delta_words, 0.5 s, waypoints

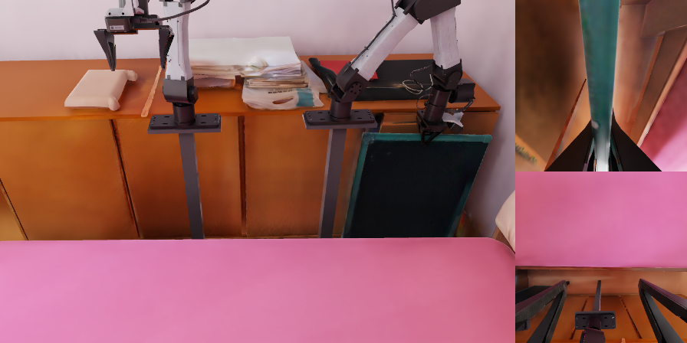R -244 351 845, 3 89 -46, -100 1 -4, 98. L 546 775 1213, -6 100 -1, 3 -1 -100, 13. Camera 855, 0 59 80, 100 0 0

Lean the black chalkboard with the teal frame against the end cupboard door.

R right 0 L right 15 up 13 away 10 cw 1 tipright 3 close 13
